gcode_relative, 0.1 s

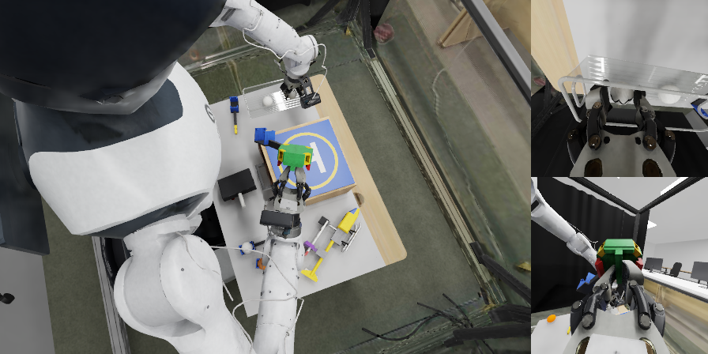R 274 -82 418, 33 73 60, 86 -49 12, 10. L 443 298 43, -1 0 -100, -99 -12 1, 40. Camera 145 -257 1072, 8 25 -96, 95 -32 0

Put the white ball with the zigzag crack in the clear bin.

T1 G91 G1 X0.0 Y0.0 Z0.0 A0.0 B0.0 C0.0 S0.0
T2 G91 G1 X-0.6 Y0.1 Z-1.4 A0.0 B0.0 C0.0 S0.0
